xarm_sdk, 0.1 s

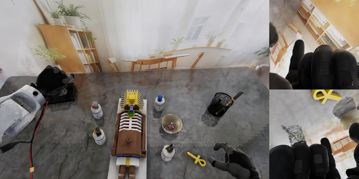R 296 -314 101, 49 65 -58, -72 67 15, 44, tips -25 -122 219, -9 -171 205, -6 -114 116, 1 -118 100, 4 -112 83. L 551 271 228, 40 -11 -91, 88 -23 42, 36, tips -20 145 197, -10 183 190, -14 134 98, -5 130 90, 3 129 80. Camera 98 -12 714, 66 -1 -75, -1 -100 0
right.set_servo_cartesian([295.6, -313.9, 101.4, 165.2, 53.2, -144.8])
right.set_gripper_position(393)
right.move_thumb(-25.0, -122.2, 219.1)
right.move_index(-8.8, -171.0, 204.7)
right.move_middle(-5.7, -114.2, 116.1)
right.move_ring(1.1, -117.6, 99.7)
right.move_little(3.9, -112.4, 82.8)
left.set_servo_cartesian([550.9, 270.7, 228.3, 155.3, 0.0, 75.1])
left.set_gripper_position(332)
left.move_thumb(-19.7, 144.6, 197.2)
left.move_index(-9.7, 182.6, 189.6)
left.move_middle(-13.6, 134.3, 98.0)
left.move_ring(-4.9, 129.9, 90.5)
left.move_little(3.2, 128.5, 80.4)

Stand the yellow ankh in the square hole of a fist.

right.set_servo_cartesian([293.8, -311.0, 77.0, 172.5, 50.1, -137.1])
right.set_gripper_position(392)
right.move_middle(-5.8, -114.2, 115.9)
left.set_servo_cartesian([552.0, 271.7, 232.1, 155.0, 0.1, 75.2])
left.set_gripper_position(350)
left.move_thumb(-19.4, 144.8, 197.1)
left.move_index(-9.6, 182.3, 189.5)
left.move_middle(-13.5, 134.3, 98.2)
left.move_little(3.1, 128.6, 80.3)
